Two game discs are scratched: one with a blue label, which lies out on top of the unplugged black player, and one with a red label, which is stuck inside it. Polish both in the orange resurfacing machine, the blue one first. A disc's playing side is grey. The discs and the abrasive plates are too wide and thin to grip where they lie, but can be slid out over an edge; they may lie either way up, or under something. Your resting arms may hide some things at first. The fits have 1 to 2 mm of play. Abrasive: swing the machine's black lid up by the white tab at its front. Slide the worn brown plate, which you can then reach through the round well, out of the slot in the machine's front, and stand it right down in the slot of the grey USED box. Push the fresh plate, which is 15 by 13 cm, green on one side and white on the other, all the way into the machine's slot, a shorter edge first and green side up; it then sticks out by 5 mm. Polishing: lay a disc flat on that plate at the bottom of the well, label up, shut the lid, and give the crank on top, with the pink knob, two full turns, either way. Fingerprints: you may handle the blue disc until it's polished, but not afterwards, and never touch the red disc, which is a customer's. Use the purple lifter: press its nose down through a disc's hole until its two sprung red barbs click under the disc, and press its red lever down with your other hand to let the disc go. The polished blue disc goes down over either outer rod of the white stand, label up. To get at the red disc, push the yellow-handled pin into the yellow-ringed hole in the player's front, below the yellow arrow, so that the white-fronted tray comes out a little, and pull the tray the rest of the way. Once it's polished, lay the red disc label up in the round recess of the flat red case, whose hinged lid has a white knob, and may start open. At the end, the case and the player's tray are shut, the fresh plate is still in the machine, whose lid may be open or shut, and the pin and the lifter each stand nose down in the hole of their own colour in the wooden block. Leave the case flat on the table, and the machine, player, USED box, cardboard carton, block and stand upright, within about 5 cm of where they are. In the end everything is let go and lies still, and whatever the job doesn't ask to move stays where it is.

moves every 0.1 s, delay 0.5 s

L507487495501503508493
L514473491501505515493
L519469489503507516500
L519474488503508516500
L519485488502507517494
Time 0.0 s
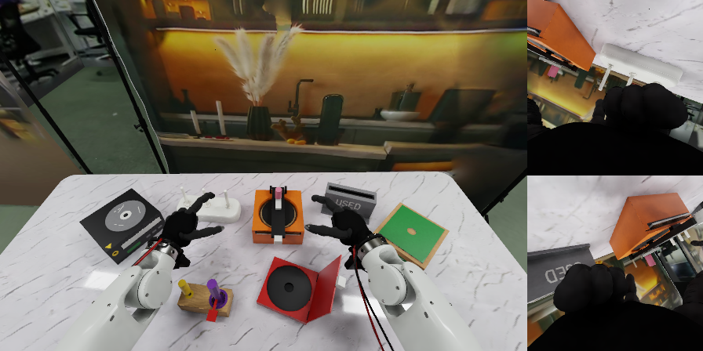C545 R535646350408529526471492405093e580609226 L459647353578554531464499593100e408610227

L519490489502507517494
L520496488502507517494
L519496489502507517500
L520498488502508517494
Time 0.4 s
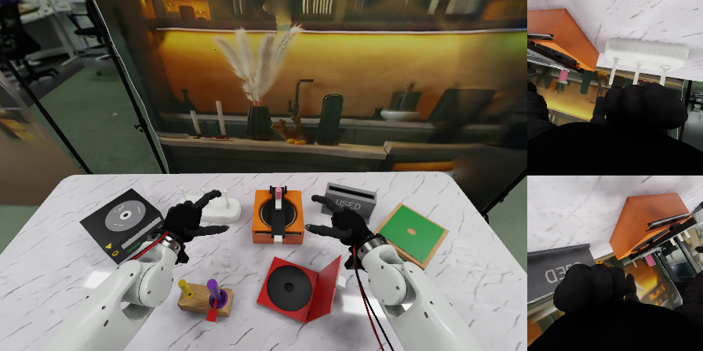C545 R535646350408529526471492405093e580609226 L464638349565571526473490596093e403607228

L519497488502507517500
L519498488502507517495
L520497488502507516500
L519498488501507517494
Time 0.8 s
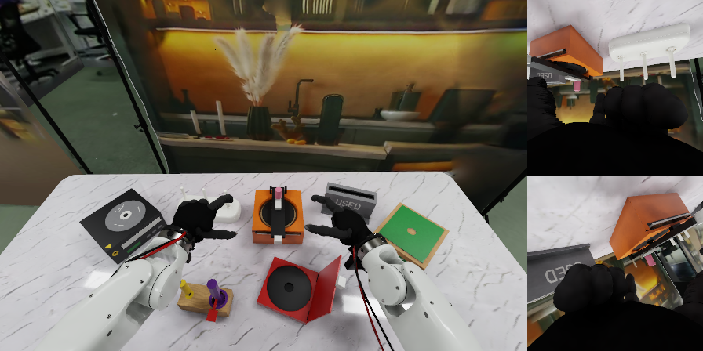C545 R535646350408529526471492405093e580609226 L470636344547586523485482597084e400605232

L520497488501508517500
L521496489502508516495
L520497489502507516500
L521498488502507516494
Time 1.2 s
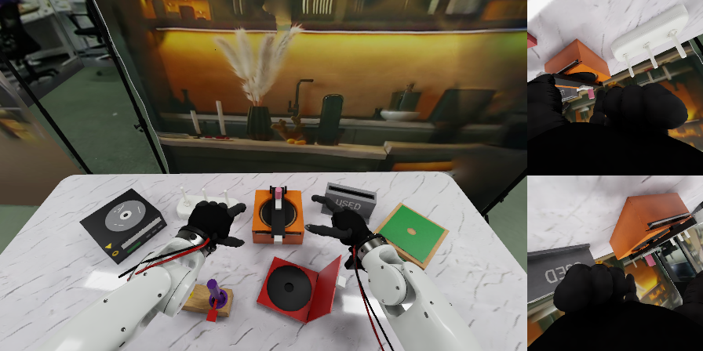C545 R535646350408529526471492405093e580609226 L477636340525594522500478597074e399604238

L521498488502507516500
L521498488502507517495
L520498488502507517500
L520499488501507517494
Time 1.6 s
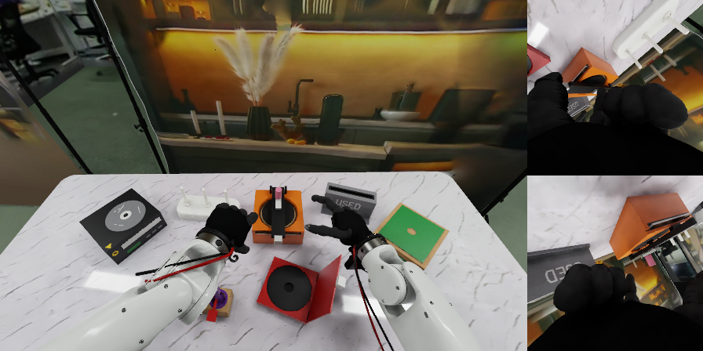C545 R535646350408529526471492405093e580609226 L483636335501598522515478596066e402605244

L519500488501507517500
L520500489502507517495
L519502489502507517500
L519512489502507517500
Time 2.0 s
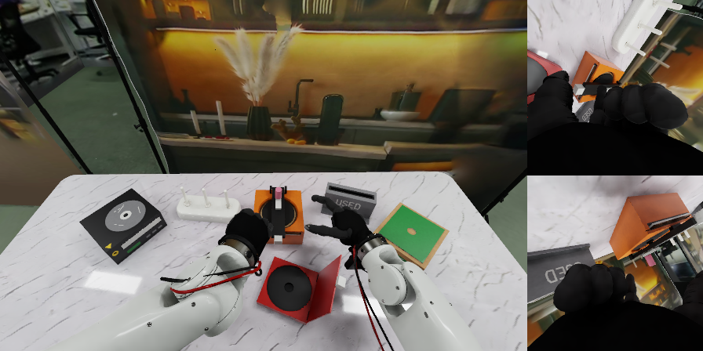C545 R535646350408529526471492405093e580609226 L490635331479594526529481594056e409607251

L519521489502507517500
L516530490501507516500
L514533492501506515500
L508523496500503510500
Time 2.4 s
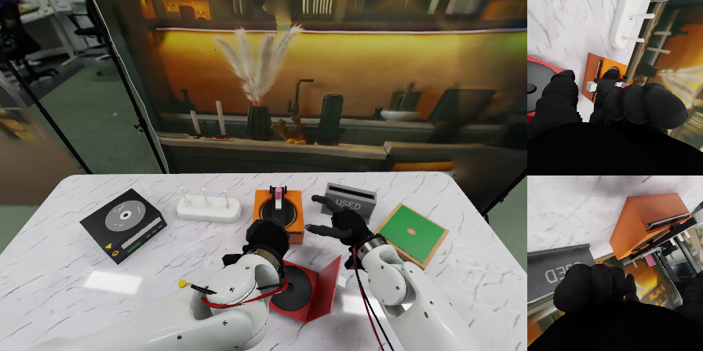C545 R535646350408529526471492405093e580609226 L497635326458586530542489590047e417608256

L502518507500501504500
L497519518
L492514524
L490504528
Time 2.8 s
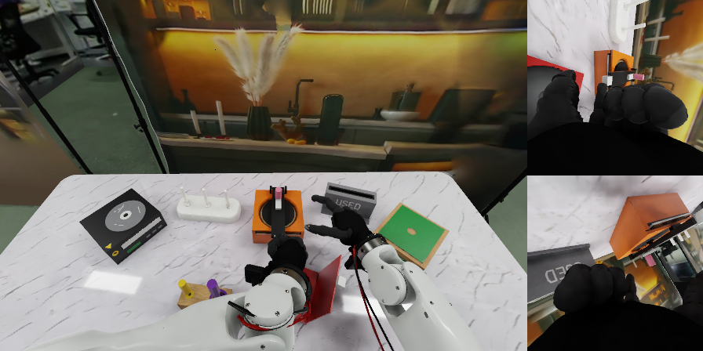C545 R535646350408529526471492405093e580609226 L503646323442573537551497586047e425609259

L491494524
L492490518
L497482510
L499474504
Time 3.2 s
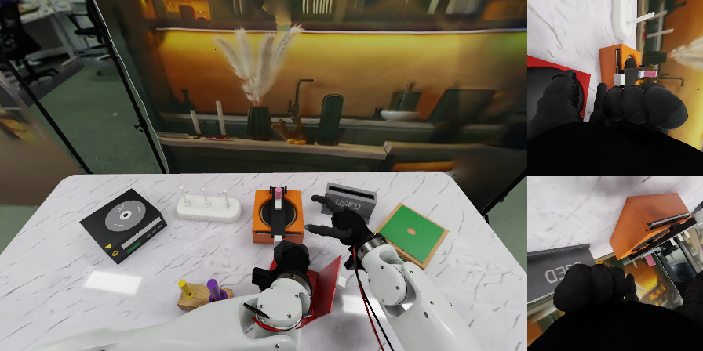C545 R535646350408529526471492405093e580609226 L503653328441571537553499585047e427609261

L501462504
L501455507
L501451513
L502450517
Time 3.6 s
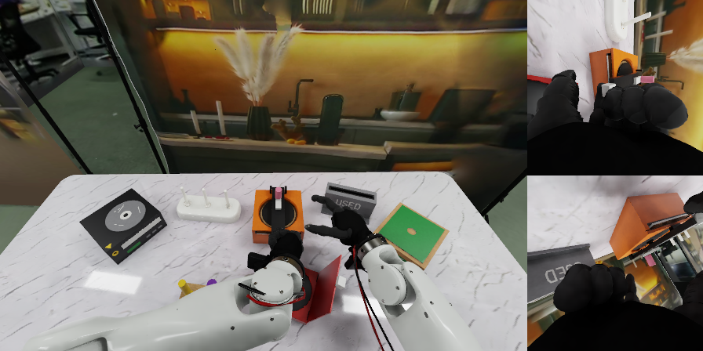C545 R535646350408529526471492405093e580609226 L501650335440571537552500585047e427607264

L502451522
L502453525
L502457529
L502459532
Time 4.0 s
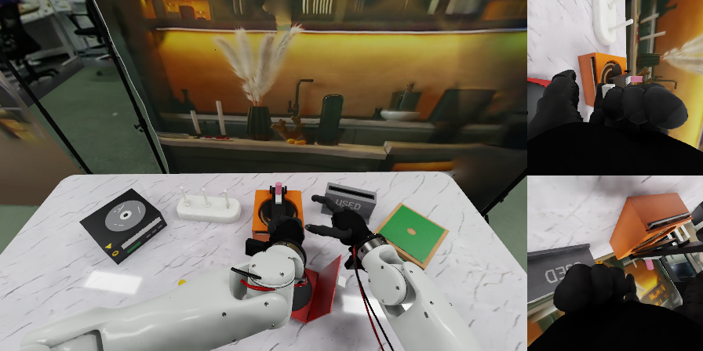C545 R535646350408529526471492405093e580609226 L500635336440571536553501585047e427605267

L502464537
L502466540
L501473538
L501478536
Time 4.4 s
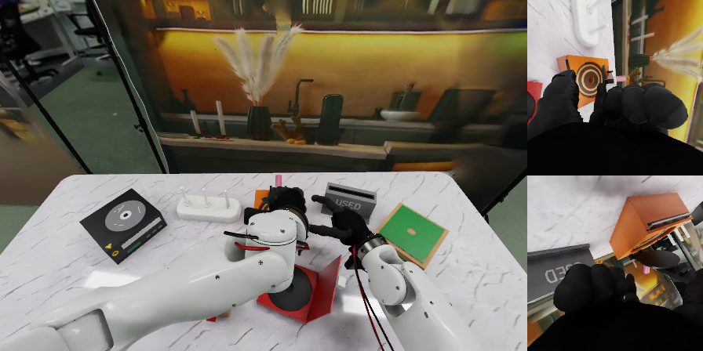C545 R535646350408529526471492405093e580609226 L501618345440571537553501585047e430601274

L501483529
L501485530
L502486535
L501488528
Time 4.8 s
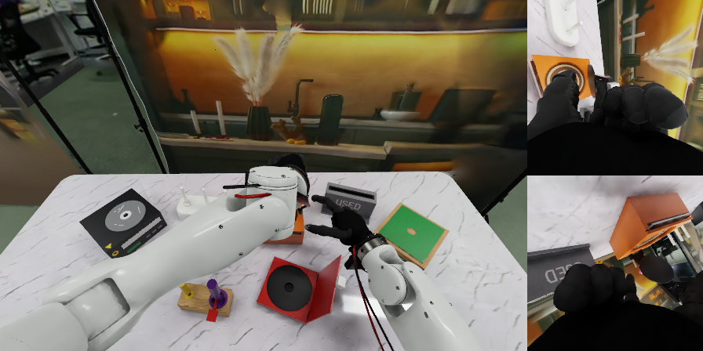C545 R535646350408529526471492405093e580609226 L501606360440571537553500585047e435594281

L500490525
L501494524
L500496517
L500497507
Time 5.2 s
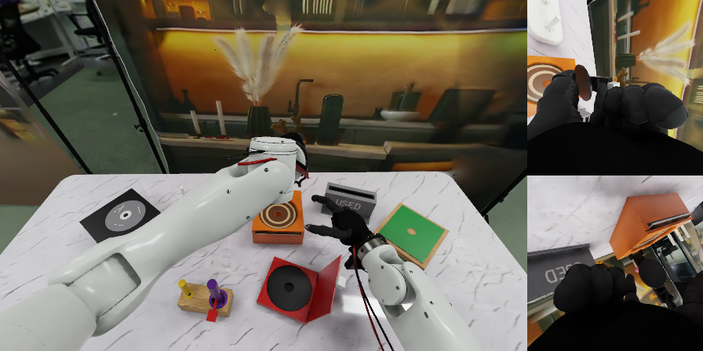C545 R535646350408529526471492405093e580609226 L502602373440571537553500585047e438588287

L500498502
L500499494
L500499488
L500500487
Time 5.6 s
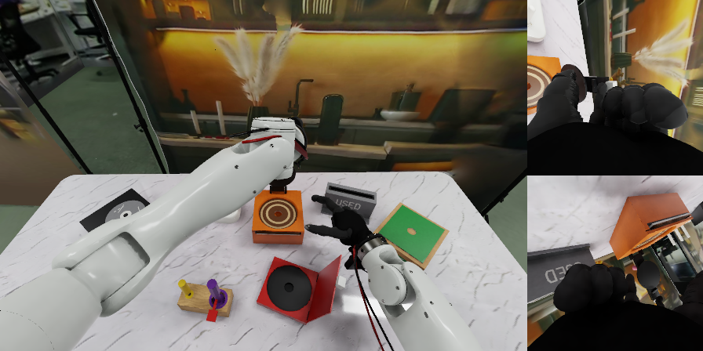C545 R535646350408529526471492405093e580609226 L502600381440571537552499585047e440583290

L499500489
L499500491
L500500492
L500501492
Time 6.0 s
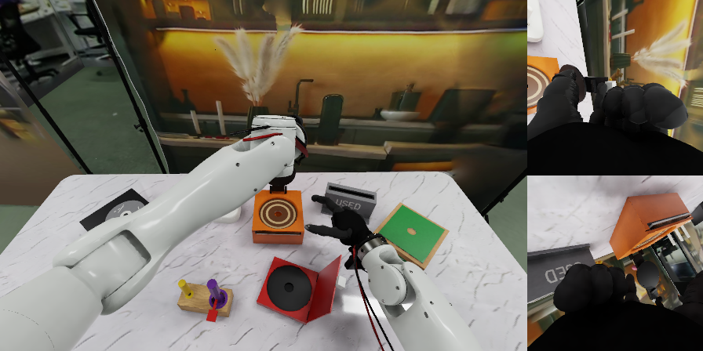C545 R535646350408529526471492405093e580609226 L502599379440571537552499585047e440584290

L499501492
L499501493
L500500496
hold
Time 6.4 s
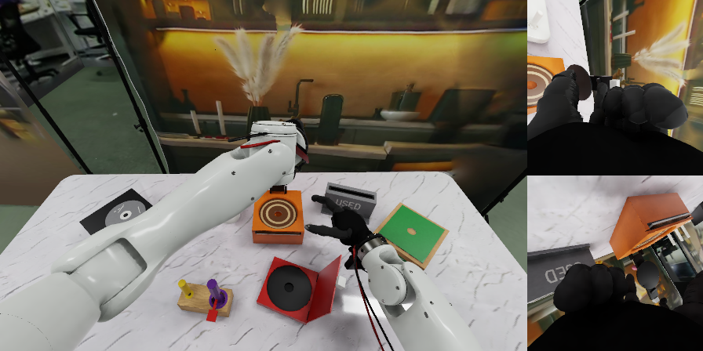C545 R535646350408529526471492405093e580609226 L502599375440571537552499585047e439586289

hold
hold
L501515500498505497486
L502530500497510493486
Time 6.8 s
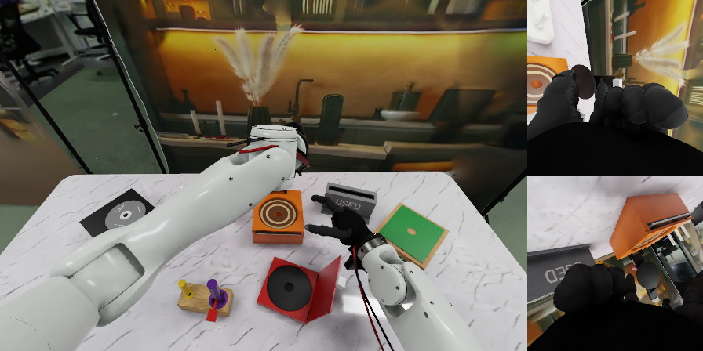C545 R535646350408529526471492405093e580609226 L502599373440571537552499585047e438587288

L498532501497508494500
L498532501497508494489
L502534501496510493488
L497533501497508495500
L498533501497507494491
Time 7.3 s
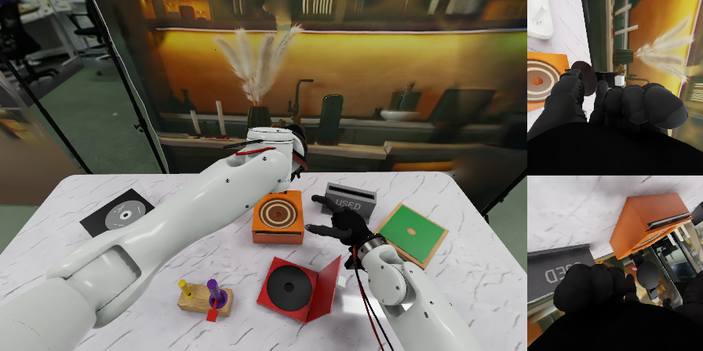C545 R535646350408529526471492405093e580609226 L503605373448575540559498581031e435588287

L500536501496509492490
L497533502497508494500
L496533502497508495495
L500533501496509494495
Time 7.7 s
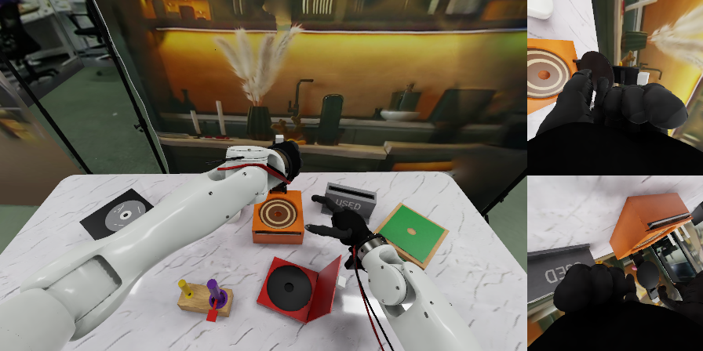C545 R535646350408529526471492405093e580609226 L504617374461581543568495573019e427591284

L497532502497507495500
L496520502498503497500
L497517501498503498500
L501515501499504497500
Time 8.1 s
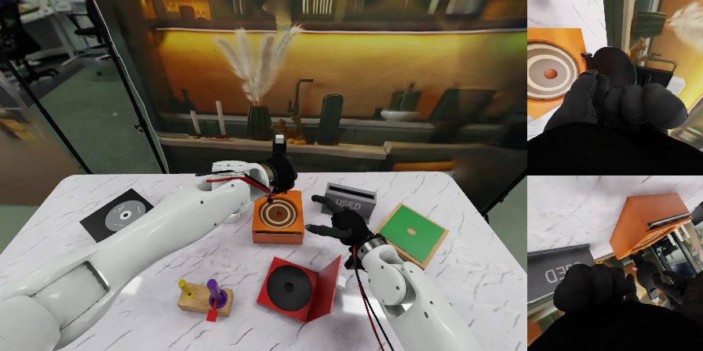C545 R535646350408529526471492405093e580609226 L506630374477587544577489563000e422592282

L499516502499504497500
L500512501499503498500
L500510501499502499500
L502507501499502498500
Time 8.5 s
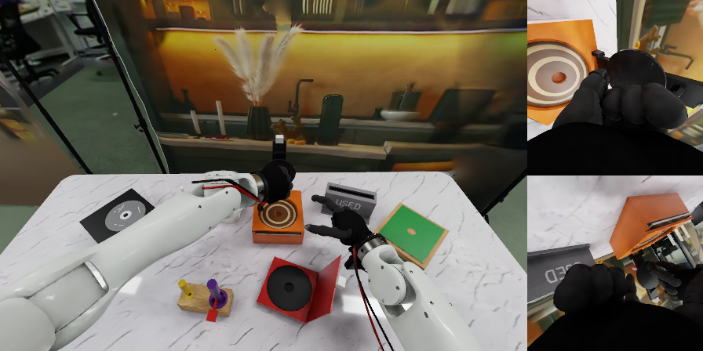C545 R535646350408529526471492405093e580609226 L505639374486590542581486557000e421592281

L501507501499502498500
L500507501500502499500
L501508501500502499500
L501505501
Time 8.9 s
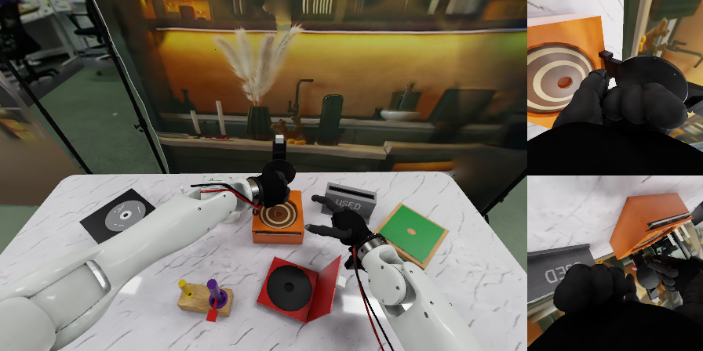C545 R535646350408529526471492405093e580609226 L505644374491591541583484553000e422592281

L500502501
hold
hold
hold
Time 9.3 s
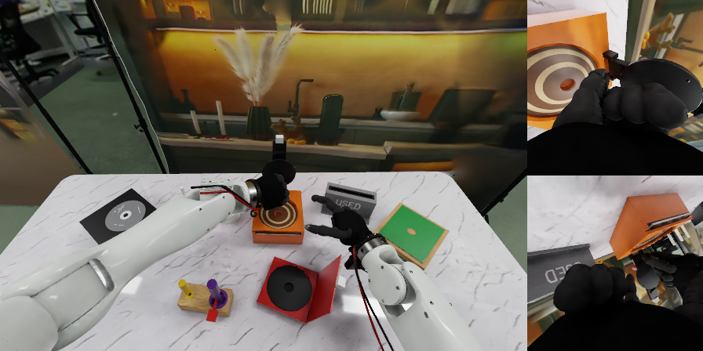C545 R535646350408529526471492405093e580609226 L505647374495591540584482551000e422592282

L501506501
L500512502
L500516502
L499515502
L500511501
L499508500
